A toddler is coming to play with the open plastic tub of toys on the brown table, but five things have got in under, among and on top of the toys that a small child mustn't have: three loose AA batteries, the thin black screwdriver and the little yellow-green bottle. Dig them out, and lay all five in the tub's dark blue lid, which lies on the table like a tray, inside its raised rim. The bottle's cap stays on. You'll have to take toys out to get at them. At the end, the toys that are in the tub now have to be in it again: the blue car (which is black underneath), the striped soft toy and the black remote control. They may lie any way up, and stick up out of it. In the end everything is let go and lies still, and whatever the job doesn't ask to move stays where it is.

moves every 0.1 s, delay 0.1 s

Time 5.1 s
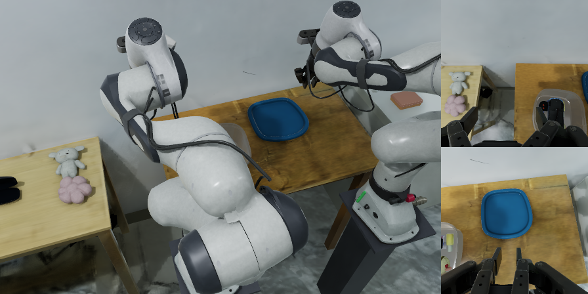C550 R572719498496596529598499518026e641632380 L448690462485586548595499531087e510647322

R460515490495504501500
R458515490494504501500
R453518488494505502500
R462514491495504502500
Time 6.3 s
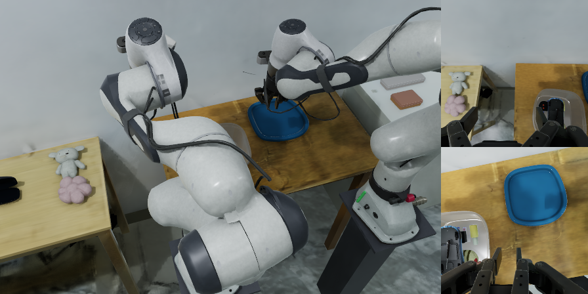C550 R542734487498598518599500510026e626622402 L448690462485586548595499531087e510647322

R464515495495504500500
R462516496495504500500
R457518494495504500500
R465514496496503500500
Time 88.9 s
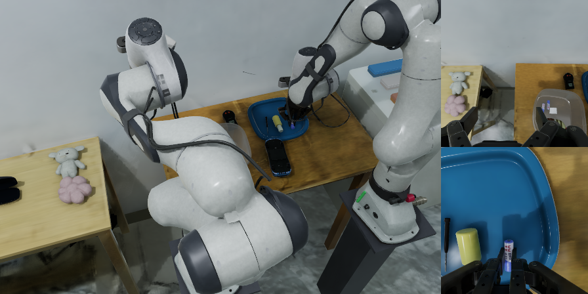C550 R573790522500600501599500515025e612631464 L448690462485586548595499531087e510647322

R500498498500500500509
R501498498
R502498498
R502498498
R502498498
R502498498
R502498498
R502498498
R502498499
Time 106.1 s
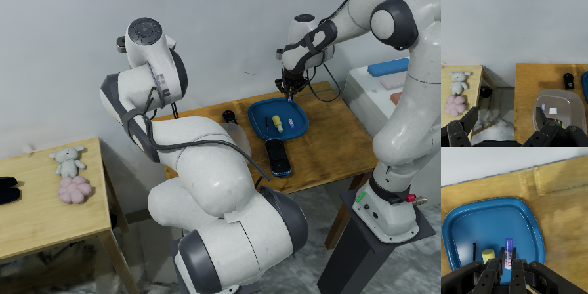C550 R571775539500600500599500510013e614629462 L448690462485586548595499531087e510647322

R504529493499497501490
R505522493499497501490
R505516494499497501490
R505512494499497501490
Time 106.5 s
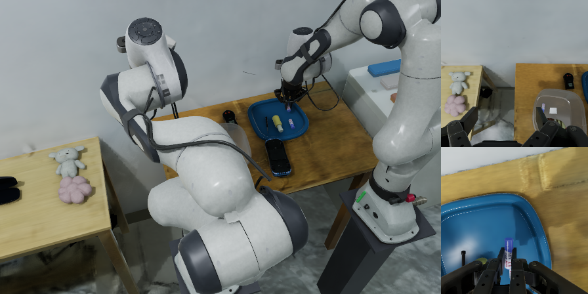C550 R571783538500600499599500510013e612633467 L448690462485586548595499531087e510647322

R505510494499497501490
R505507495500497501490
R504506496500497501490
R505505496500497501490
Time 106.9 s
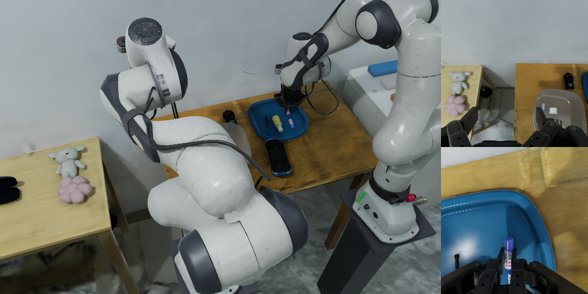C550 R571788537500600499599500510013e611635469 L448690462485586548595499531087e510647322

R505505495500497500490
R505505495499497500490
R505502495499497500490
R504499496500497501490
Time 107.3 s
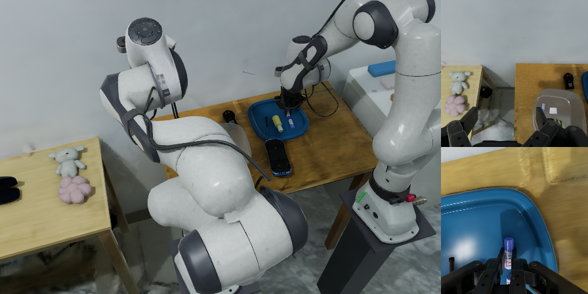C550 R571790537500600499599500511013e610636471 L448690462485586548595499531087e510647322

R503497496500497501490
R503498496500497501490
R504498495499497500490
R504498495499497500490
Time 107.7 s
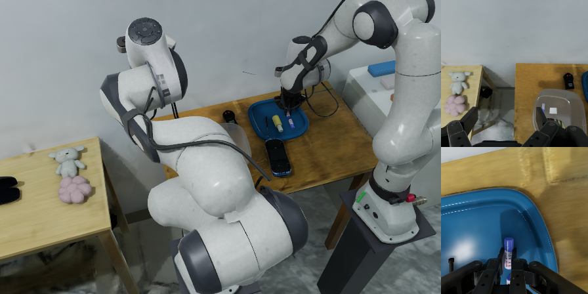C550 R571790537500600499599500511013e610636471 L448690462485586548595499531087e510647322

R504498495499497500516
R504498495499498500516
R504498495499499500516
R503497496499500500509
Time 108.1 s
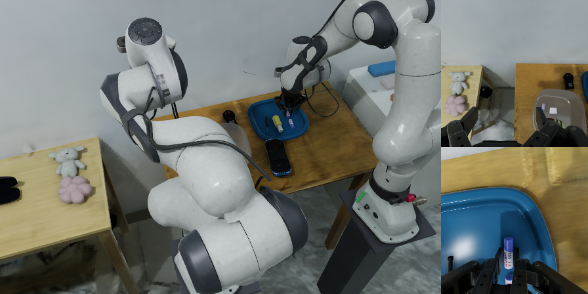C550 R572791536500600499599500514029e610636471 L448690462485586548595499531087e510647322

R502496498
R502496498
R501496498
R501496498
R499496498
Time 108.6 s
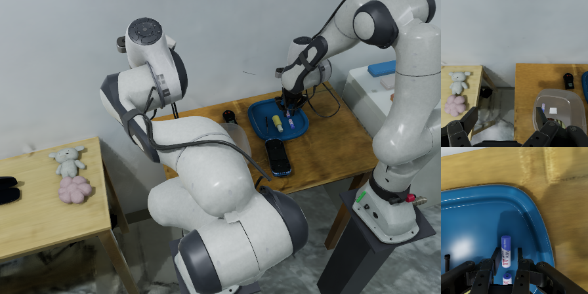C550 R573790536501600498599500514029e611636471 L448690462485586548595499531087e510647322

R498496499
R497497499
R497499500
R497500499
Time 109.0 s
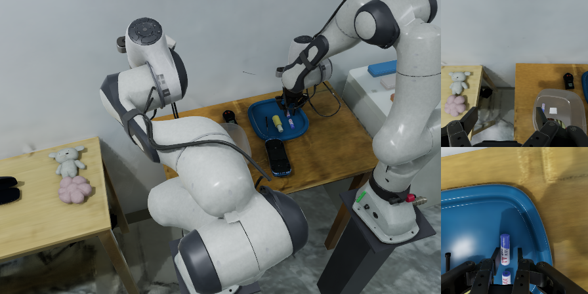C550 R573789536501600498599500513029e611635470 L448690462485586548595499531087e510647322

R498501499
R498501499
hold
hold
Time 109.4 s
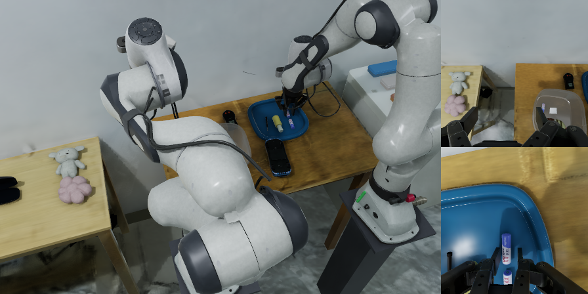C550 R572789536500600498599500513029e611634469 L448690462485586548595499531087e510647322

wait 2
R500487501
R500473501
R499450501500501501500
R499430502501501502500
R488425493501501504500
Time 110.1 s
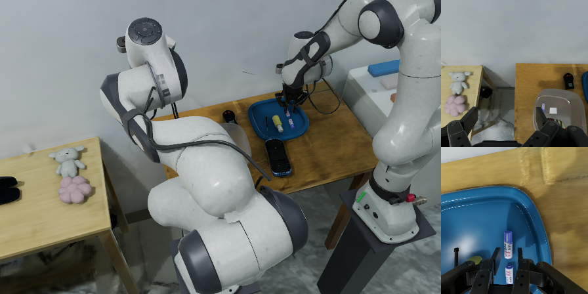C550 R572780536500600498599501513029e613631464 L448690462485586548595499531087e510647322

R478427483501501504500
R469451473501501504500
R465473468
R463491467500502502500
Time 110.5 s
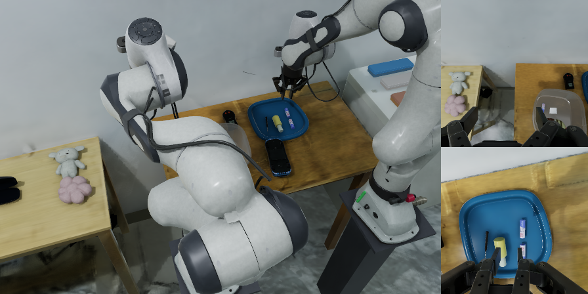C550 R564761531495600498599505514029e618624453 L448690462485586548595499531087e510647322

R472501476500503501500
R470503479500504501500
R468502480501504501500
R463501478502505502500
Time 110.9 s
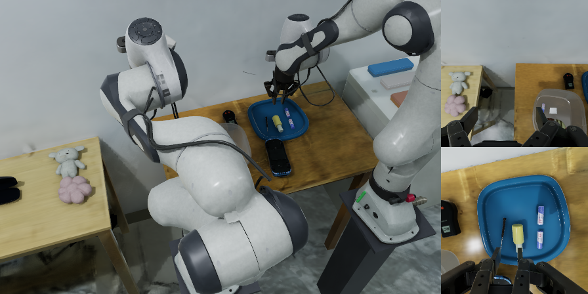C550 R553761521494600497599507514029e617623449 L448690462485586548595499531087e510647322

R468501483502504502500
R467501481502504502500
R465501481501504502500
R461501478501505502500
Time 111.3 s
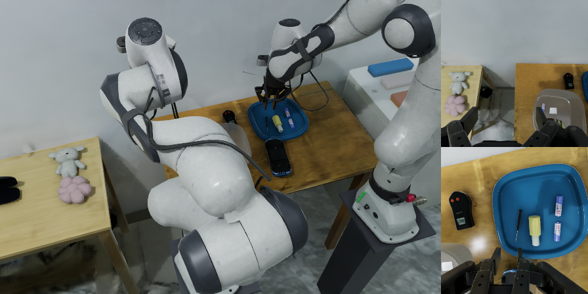C550 R545761515492600497599508514029e615623448 L448690462485586548595499531087e510647322

R467501483501504502500
R465501483501504502500
R462502483501504502500
R458503480501505503500
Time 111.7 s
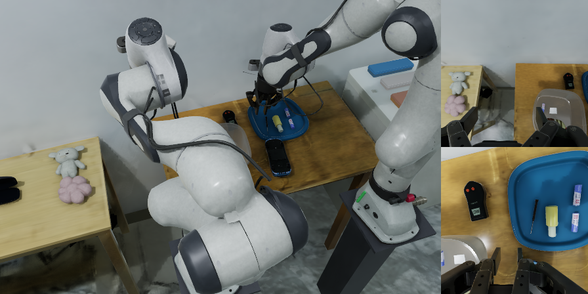C550 R537761508491600497599509513029e614623446 L448690462485586548595499531087e510647322

R463503485501504503500
R460504484501504503500
R458504484501504502500
R453505481501505503500
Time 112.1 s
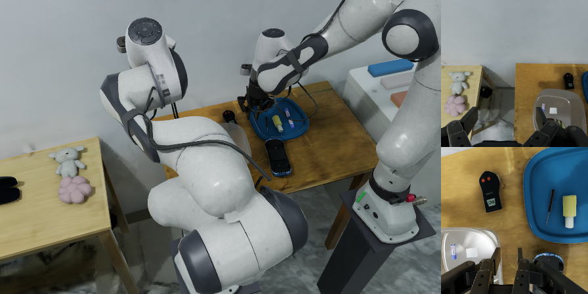C550 R528760501489599498599511513029e612623445 L448690462485586548595499531087e510647322

R458505486500504502500
R457505486500504502500
R456505486501504502500
R451505484501504502500
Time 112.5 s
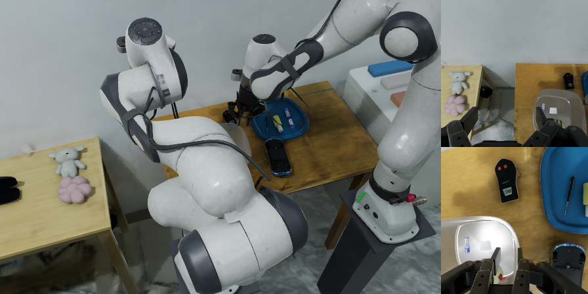C550 R519760493487599497598513511029e609624445 L448690462485586548595499531087e510647322

R458505487501503502500
R457506486501503502500
R456506486502503502500
R454506485502503502500
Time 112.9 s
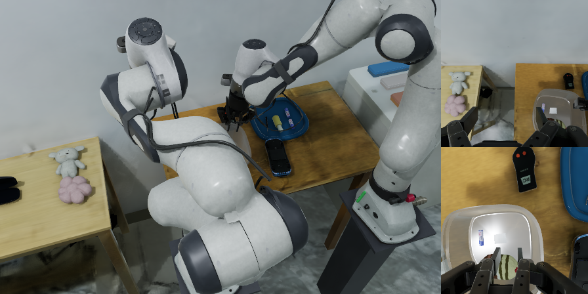C550 R509760486485599497598515510029e605626445 L448690462485586548595499531087e510647322

R458506488502503501500
R460508491501503501500
R464510496501503501500
R467511499501503501500
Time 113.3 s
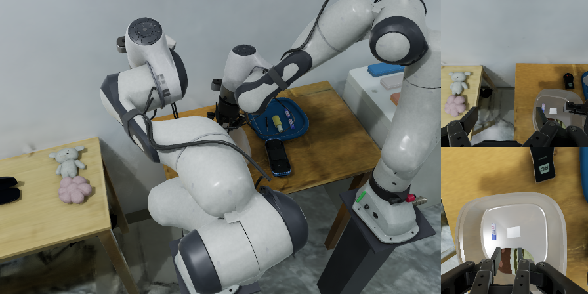C550 R500760480484599497598517510029e601627446 L448690462485586548595499531087e510647322

R470512501502503501500
R472511502502503501500
R475510502502503501500
R477509503502503501500
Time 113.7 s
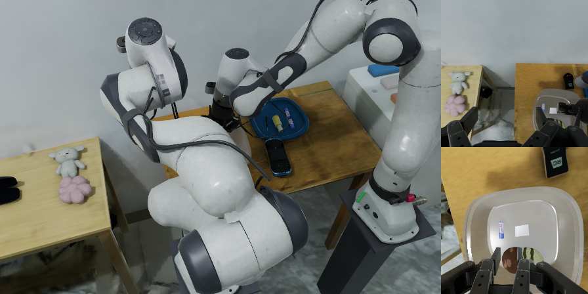C550 R496762478483598497598517509029e598629447 L448690462485586548595499531087e510647322

R478508503502503501500
R479508504502503501500
R479508504502503501500
R482508505502503501500
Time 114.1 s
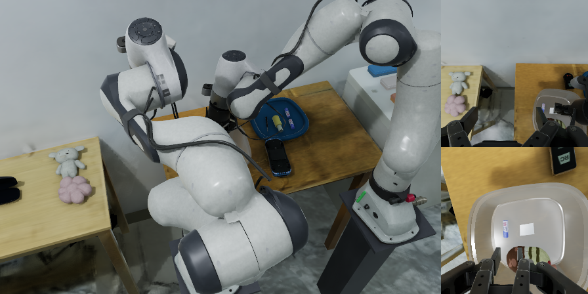C550 R493763477482598496598518509029e597630448 L448690462485586548595499531087e510647322

R484508506502503500500
R486507507502503500500
R487506508502502500500
R488506508503502500500
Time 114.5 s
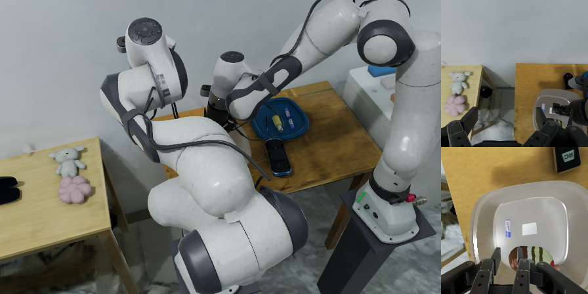C550 R492763477482598496598518509029e596631448 L448690462485586548595499531087e510647322

R488506508503502500500
R490506506502503500500
R492505504
R495503503
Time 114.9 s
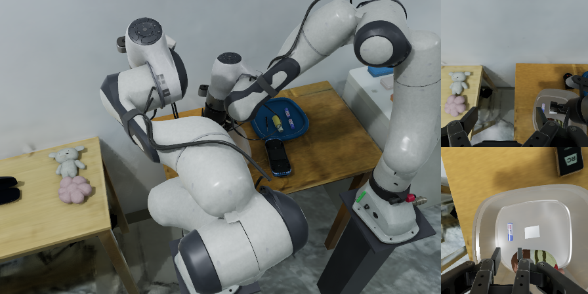C550 R489765478482598498598518508029e594632449 L448690462485586548595499531087e510647322

R498500502
R501498501
R502497500
R503498499
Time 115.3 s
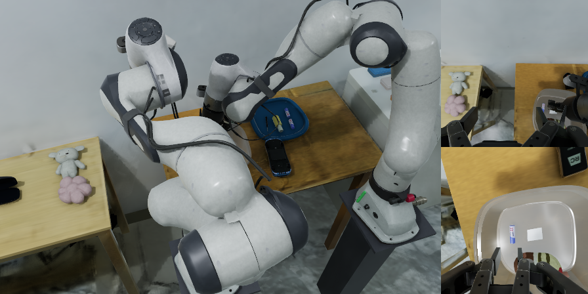C550 R488765479482598499598518507029e593633449 L448690462485586548595499531087e510647322

R503498499
R503498499
R503498499
R503498499
R503498499
R503498499
R503498499
R503499499
R503500499
R503500499
R502500499
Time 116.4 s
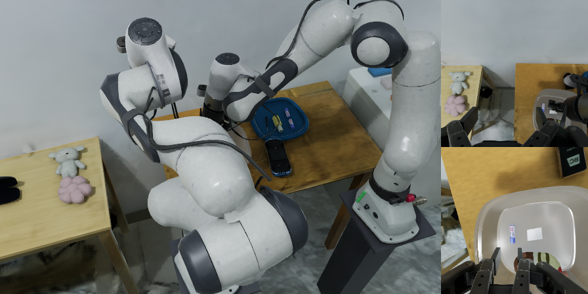C550 R489765479482598499598518507029e593633449 L448690462485586548595499531087e510647322

hold
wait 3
R495510501
R491520501
R488535501
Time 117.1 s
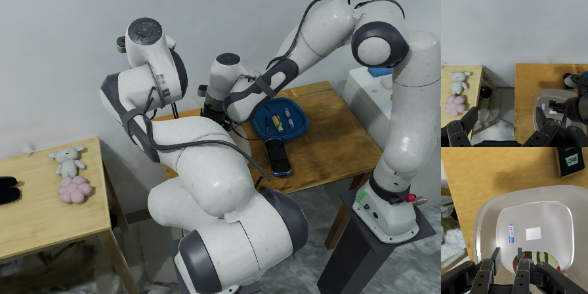C550 R489765479482598499598518507029e593633449 L448690462485586548595499531087e510647322

R485547501
R485546502
R485545502
R485539503
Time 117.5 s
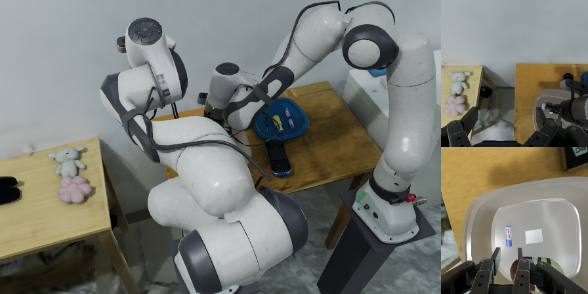C550 R489776478482598499598518507029e588637452 L448690462485586548595499531087e510647322

R485533504
R486529504
R487523504
R488517504
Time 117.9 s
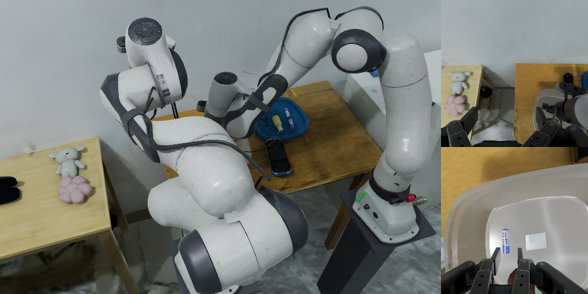C550 R488783477482598499598518507029e584641454 L448690462485586548595499531087e510647322

R489512504
R489509505
R490508505
R491507504
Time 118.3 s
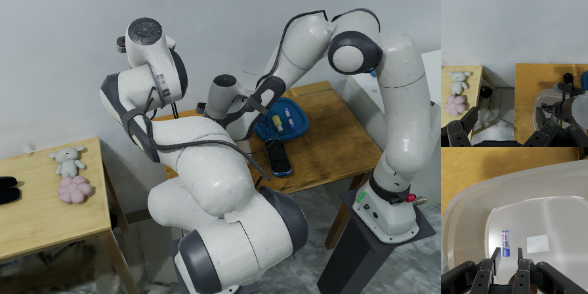C550 R486785478482598499598518507029e582643454 L448690462485586548595499531087e510647322

R494507502
R496508501
R498508500
R499508500
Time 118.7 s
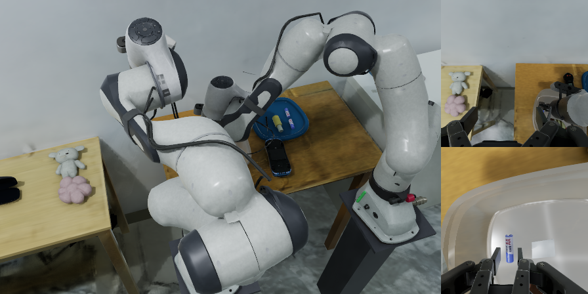C550 R485787479482598499598518507029e581645455 L448690462485586548595499531087e510647322

R499507499
R500507499
R500507499
R500504500
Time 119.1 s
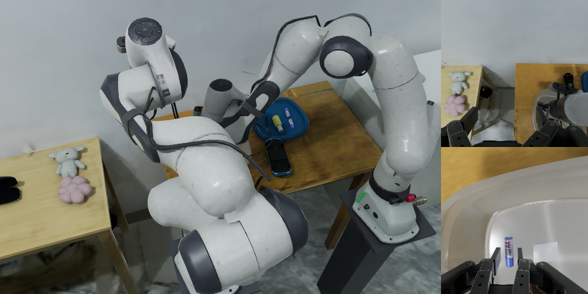C550 R484790478482598499598518507029e579647456 L448690462485586548595499531087e510647322

hold
R501502500
R502502500
R502502500
R502502500
R502502500
R502502500500500500471
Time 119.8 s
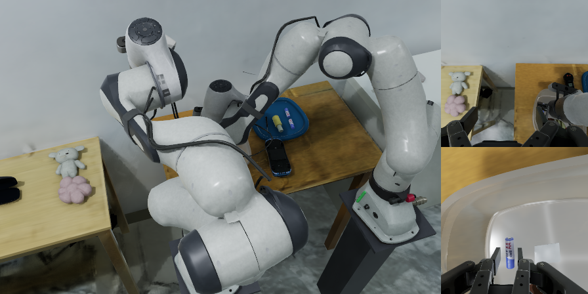C550 R484790479482598499598518507029e579647456 L448690462485586548595499531087e510647322

R502502500500500500471
R502502499500500500471
R502501499500500500486
R502501498500500500487
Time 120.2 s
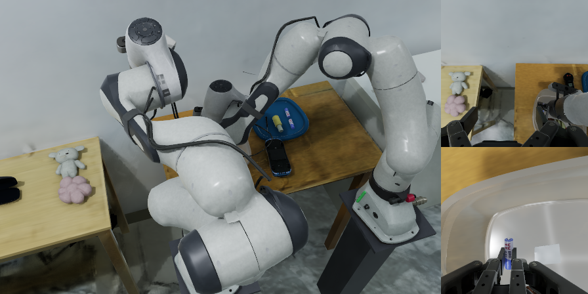C550 R484790479482598499598518507013e579647455 L448690462485586548595499531087e510647322

R502501498500500500487
R502501498500500500487
R503501498
R503501498
R503501498
R503501498
R503501498
R503501498
R503501498
R503501498
R503501498
R503501498
R503501498
R503501498
R509487498
R514474497
R520452497500499499490
R526430497500498498490
R538416503499496496490
R535430501499496497490
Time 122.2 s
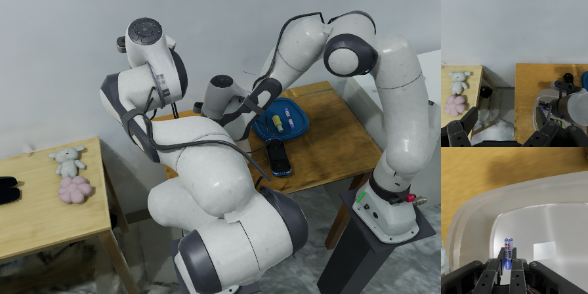C550 R485780480482598501598517507013e584642453 L448690462485586548595499531087e510647322

R542433504498495497490
R546454509498494497490
R549469515498494497490
R550478521498494497490
